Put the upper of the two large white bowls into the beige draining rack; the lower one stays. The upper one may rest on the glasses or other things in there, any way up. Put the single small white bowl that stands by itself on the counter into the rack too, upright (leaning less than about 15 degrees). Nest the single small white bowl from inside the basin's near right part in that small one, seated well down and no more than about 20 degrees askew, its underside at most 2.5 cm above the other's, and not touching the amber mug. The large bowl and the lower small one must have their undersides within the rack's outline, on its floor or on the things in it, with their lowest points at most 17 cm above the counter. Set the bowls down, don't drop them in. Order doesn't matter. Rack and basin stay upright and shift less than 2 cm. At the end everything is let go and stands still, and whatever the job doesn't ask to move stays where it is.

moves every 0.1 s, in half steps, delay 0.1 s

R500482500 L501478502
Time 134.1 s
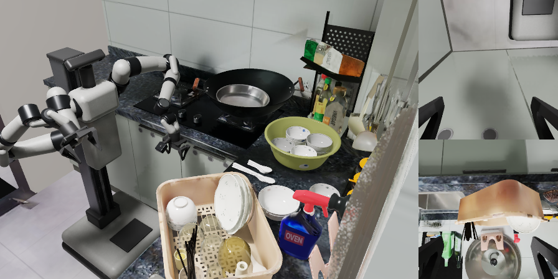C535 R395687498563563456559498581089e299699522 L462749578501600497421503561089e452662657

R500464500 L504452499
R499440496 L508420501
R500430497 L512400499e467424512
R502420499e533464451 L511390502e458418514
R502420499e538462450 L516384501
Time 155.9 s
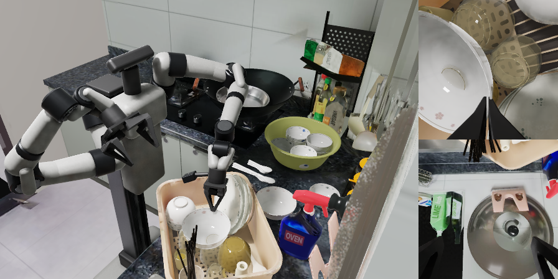C535 R461630422564563456558498582089e373655433 L504704446489592462520540589002e525633551

hold
L498498501501500502517
L498498501501500502517
L498500501500500500513
hold
L502500503
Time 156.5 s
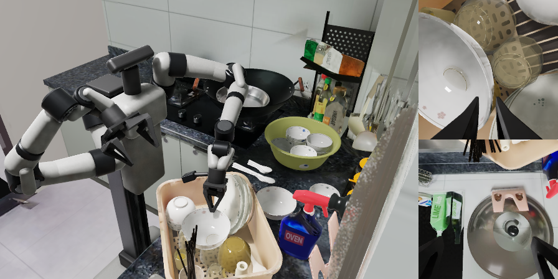C535 R461630422564563456558498582089e373655433 L503703446489591461521540589017e525632551

L504500502
hold
L504478509
L506456515
L522430534503494500506
L537416548503490498506
L562418569505480496500
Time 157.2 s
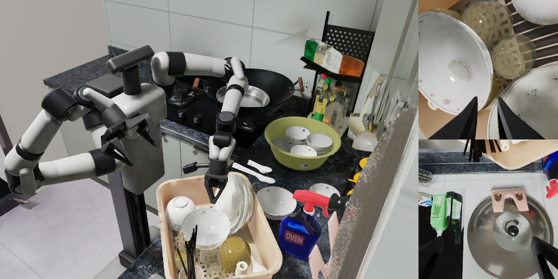C535 R461630422564563456558498582089e373655433 L506692451489592461517540590022e522626558

L578426582507470500500
L595442587507468500500
L602456584509468499500
L609484577509468499500
L618500568507468500500
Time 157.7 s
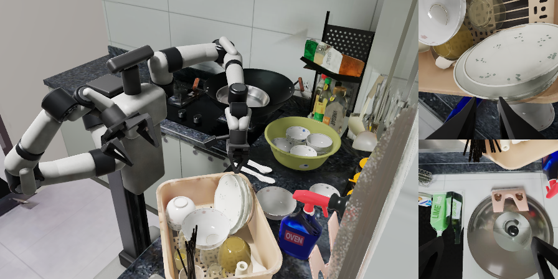C535 R461630422564563456558498582089e373655433 L529680470499594465493535594022e515617574

L619520562507470500500
L617534556507472503500
L612546550507474503500
L615548548508476501500
L609550542507478503500
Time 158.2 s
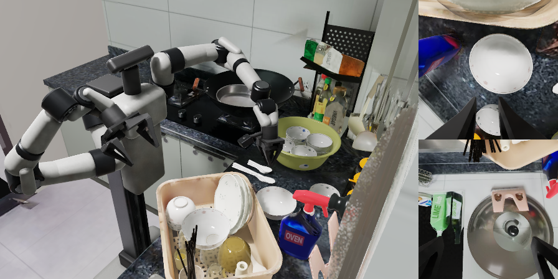C535 R461630422564563456558498582089e373655433 L557687483506595470471531591022e515619577

L607550539507478503500
L608554541507476503500
L608552541507476503500
L604554538507478503500
L603556537507478503500
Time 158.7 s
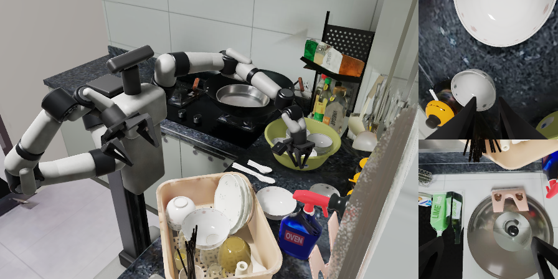C535 R461630423564563456558498582089e373655433 L590700495513597477450526582022e522630570

L579568527507484503500
L553578516505490504500
L522570499
L504560492
L500526493
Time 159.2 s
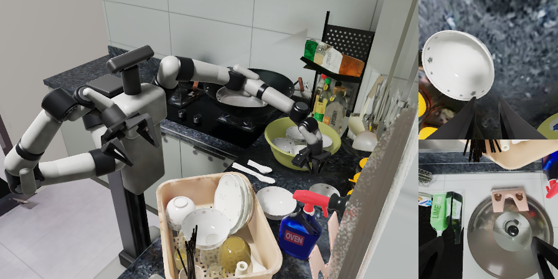C535 R461630423564563456558498582089e373655433 L603716500513598482442522578022e527640561

L500504497
L502496499
L503494498
L503494498
L503494500
hold
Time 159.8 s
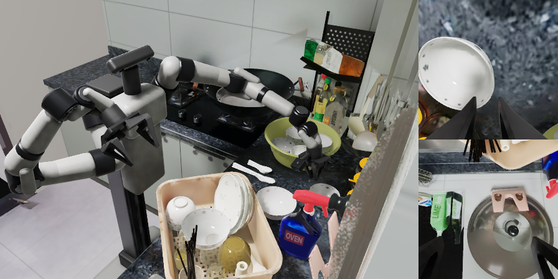C535 R461630423564563456558498582089e373655433 L603718499513597481442522578022e527643559

hold
L500518497
L500540497
L498548497
L494548495
L498532494
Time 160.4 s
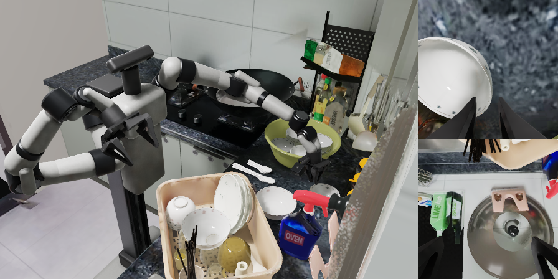C535 R461630422564563456558498582089e373655433 L603725499513597482442523578022e527646557

L499520496
L499512498500498500478
L499506498500498500478
L499502498500500500492
hold
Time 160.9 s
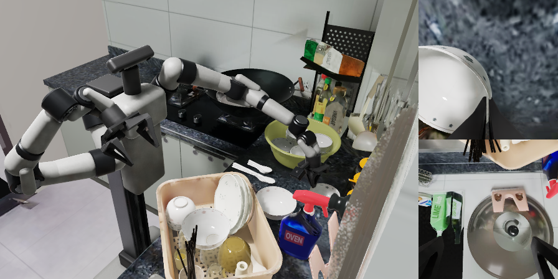C535 R461630422564563456558498582089e373655433 L604727499514597481442523578002e527648556

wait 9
L501482502
L501466502
L497440502
L497418502
L483396497
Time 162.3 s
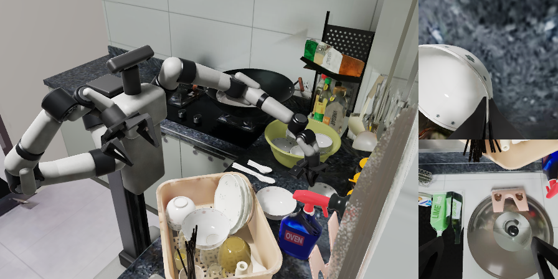C535 R461630422564563456558498582089e373655433 L600723498511598482443521579002e526643560

L467384492498500497499
L439390487498504497499
L426402489
L417406488499502496499
L416406486498504494499
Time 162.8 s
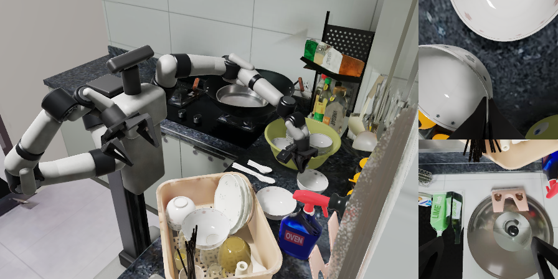C535 R461630422564563456558498582089e373655433 L582702494511598481445522580002e521629570

L416406486498504494499
L415404485
L412408484498502497499
L411410483498504497499
L412412484499504496499
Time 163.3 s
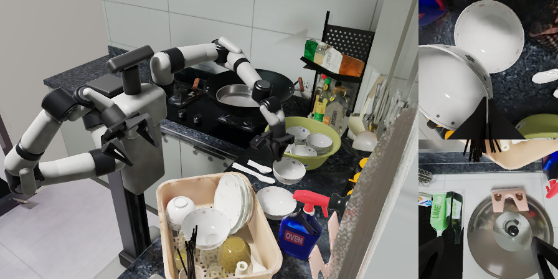C535 R461630422564563456558498582089e373655433 L558683488511597480448523582002e513616578

L411414483
L407418481498504497499
L404422480498506497499
L402442470499504496499
L401458458499504496499
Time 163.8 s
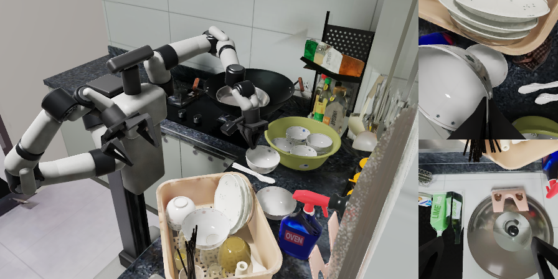C535 R461630422564563456558498582089e373655433 L534667483512597479450525583002e508609578

L403492437498506497499
L409518425498508497499
L416532417498508497499
L413538417499508498499e531500392
L414542414499506498499e524506382
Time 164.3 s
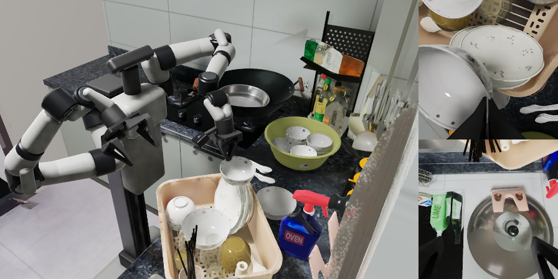C535 R461630422564563456558498582089e373655433 L514672467513597477454526585002e513609564

L422540416499504498499
L428536417496506498499
L431540424497506500499
L448542441
L459544453
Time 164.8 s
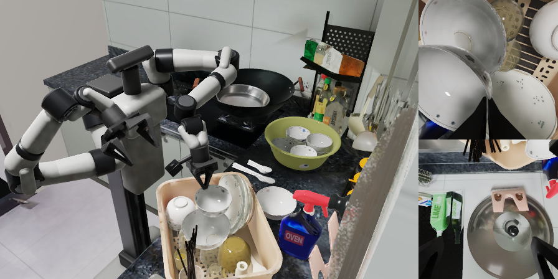C535 R461630422564563456558498582089e373655433 L494685446512596476457527586002e518616535

L479538468
L494530477
L499512488
L505498494
L506490495
